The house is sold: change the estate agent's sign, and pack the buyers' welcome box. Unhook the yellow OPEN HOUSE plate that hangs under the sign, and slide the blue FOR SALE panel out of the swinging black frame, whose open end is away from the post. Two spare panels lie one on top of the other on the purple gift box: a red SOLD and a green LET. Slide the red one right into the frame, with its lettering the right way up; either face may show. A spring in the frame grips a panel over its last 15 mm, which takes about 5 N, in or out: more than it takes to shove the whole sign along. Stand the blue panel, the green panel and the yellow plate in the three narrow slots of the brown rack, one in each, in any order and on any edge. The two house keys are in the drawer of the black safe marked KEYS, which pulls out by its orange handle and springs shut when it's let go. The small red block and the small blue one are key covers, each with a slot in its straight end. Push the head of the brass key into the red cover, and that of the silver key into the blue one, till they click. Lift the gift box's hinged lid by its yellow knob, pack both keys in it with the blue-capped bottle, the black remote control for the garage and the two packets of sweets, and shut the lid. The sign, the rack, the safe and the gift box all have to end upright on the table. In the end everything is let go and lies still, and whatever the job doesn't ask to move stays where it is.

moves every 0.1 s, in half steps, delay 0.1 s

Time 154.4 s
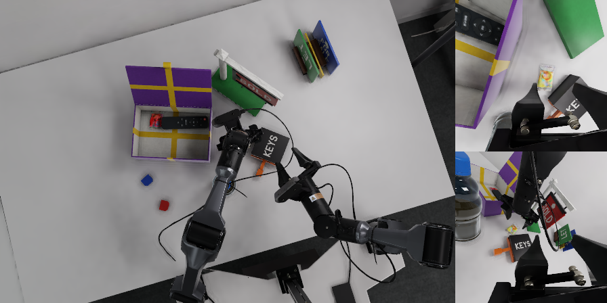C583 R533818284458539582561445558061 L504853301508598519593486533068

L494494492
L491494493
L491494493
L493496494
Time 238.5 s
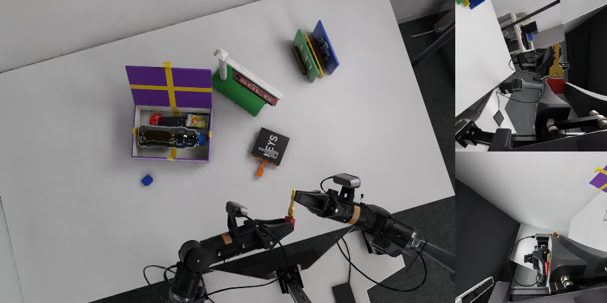C583 R531764257409467526471594519009 L529767240593522530528406482031

hold
L499498502
hold
L500498506
L502500509
L502500513
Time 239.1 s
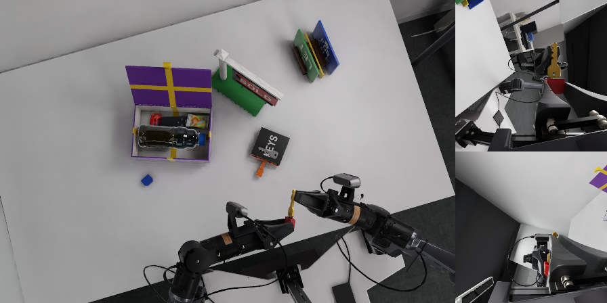C583 R531764257409467526471594519009 L530766240593522529528406481031

L501502517
L502502521
L504500524
L503500520
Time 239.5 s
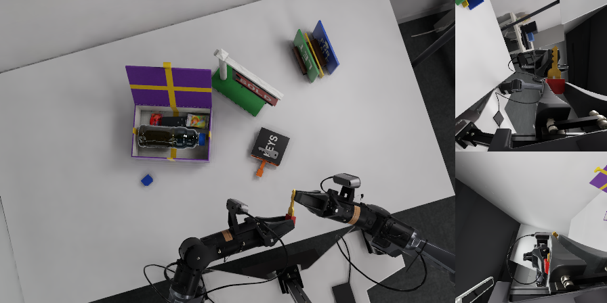C583 R531764257409467526471594519009 L530766242593523529528406482031

L502498521
L502498521
L502498521
L502500521
